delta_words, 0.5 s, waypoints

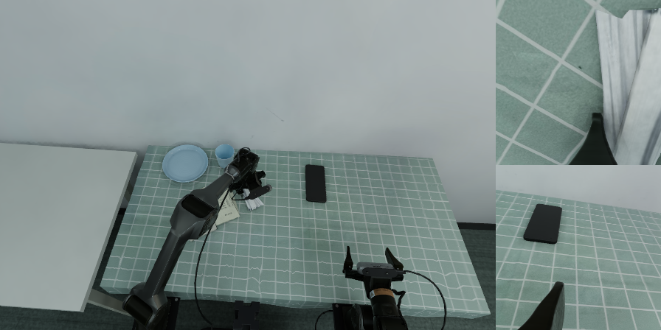R 368 804 241, 13 31 94, 98 -16 -8, 100. L 23 950 516, 3 100 1, -88 3 -47, 48. Camera 964, 2 83 56, 100 -3 0

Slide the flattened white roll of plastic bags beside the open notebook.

R right 0 L left 7 up 1 away 2 tipleft 1 close 3
